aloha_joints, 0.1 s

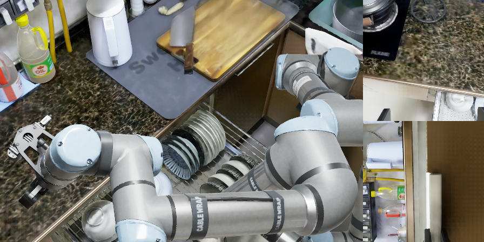R joints 33 -149 -94 -117 43 -90, 75 58 -68, 99 -16 -1, -1 1 -100, 13. L joints -45 -52 -110 -85 70 41, 375 483 420, 49 1 -87, 1 -100 -1, 88. Camera -149 730 1337, 32 -49 -81, -83 -55 0
[-0.777, -0.916, -1.926, -1.481, 1.220, 0.709, 1.00, 0.585, -2.602, -1.641, -2.035, 0.743, -1.575, 0.14]

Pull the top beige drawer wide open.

[-0.777, -0.916, -1.926, -1.481, 1.220, 0.709, 1.00, 0.611, -2.614, -1.611, -2.060, 0.768, -1.575, 0.07]
